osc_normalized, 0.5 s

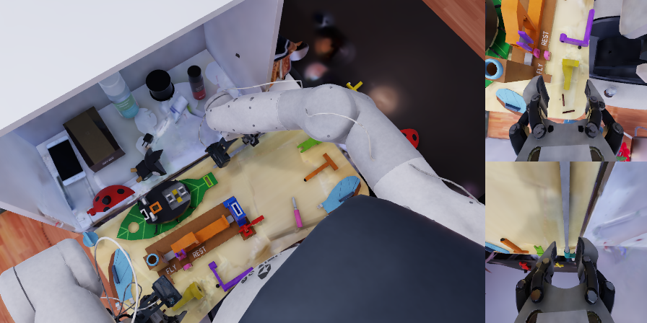R 469 -224 40, -1 -29 -96, 100 3 -2, 35. L 197 200 87, 9 -62 -78, -98 -17 3, 71. Camera 131 39 1150, 25 -17 -95, -57 -82 0

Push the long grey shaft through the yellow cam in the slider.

[0.000, 0.009, 0.001, 0.000, 0.000, 0.000, 0.43, -0.022, -0.066, -0.146, -0.030, -0.035, -0.219, -0.15]
